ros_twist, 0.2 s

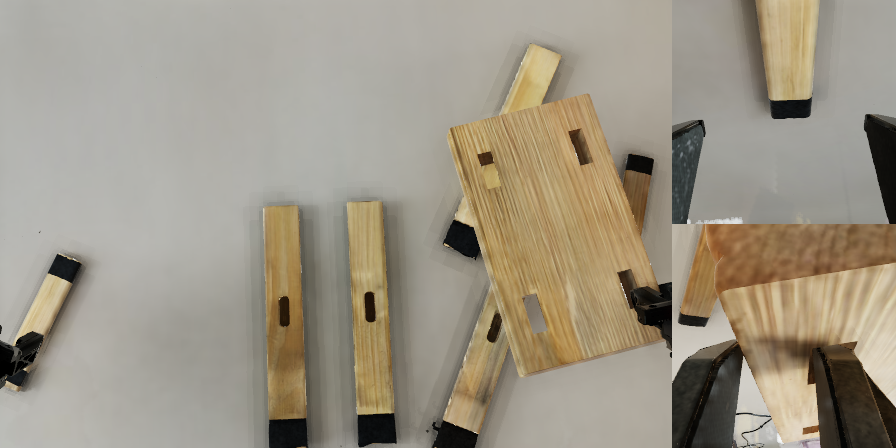R 259 -276 125, 49 20 -85, -17 98 13, 21. L 260 287 71, 42 -20 -89, 42 91 0, 48. Camera 91 0 948, 28 -1 -96, -4 -100 0

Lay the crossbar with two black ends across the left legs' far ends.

right_twist: {linear: {x: 0.000, y: 0.000, z: 0.000}, angular: {x: 0.00, y: 0.00, z: 0.00}}
right_gripper: {position: 0.000}
left_twist: {linear: {x: 0.004, y: -0.004, z: -0.009}, angular: {x: -0.01, y: -0.01, z: 0.02}}
left_gripper: {position: 0.049}
